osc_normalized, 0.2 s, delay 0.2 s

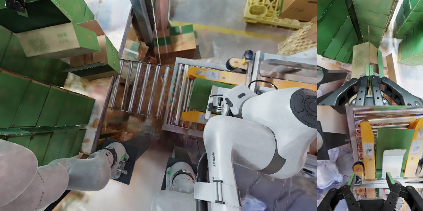R 372 -297 259, -1 3 -100, 100 5 -1, 81. L 521 466 509, -25 59 -77, 92 39 -1, 3. Camera 294 -95 833, 9 14 -99, 25 -96 -11

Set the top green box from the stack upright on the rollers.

[-0.060, -0.093, 0.060, 0.037, -0.002, -0.008, -0.80, -0.003, -0.001, 0.001, 0.001, 0.005, -0.004, 1.00]
